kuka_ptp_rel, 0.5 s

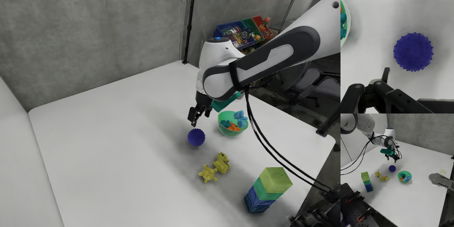R joints 12 44 2 -93 -2 137 1, 667 166 153, -1 0 -100, -25 97 0, 88. Camera 281 543 655, 65 -38 -67, -47 -88 4

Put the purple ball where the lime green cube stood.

END
